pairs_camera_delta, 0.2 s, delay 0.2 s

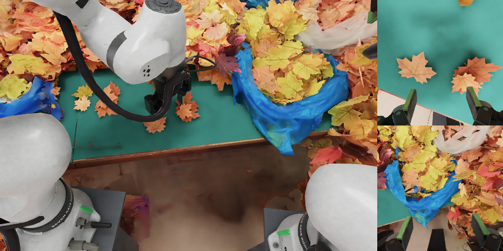R 388 -199 489, 4 5 100, 100 8 -4, 86. L -56 -51 778, -3 52 85, 76 -54 35, 74. Camera 703, 3 -52 -85

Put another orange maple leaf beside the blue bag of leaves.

L: position x=+40 y=-14 z=+16 rotation rx=+4.6 ry=-8.8 rz=-18.7 grip=-7
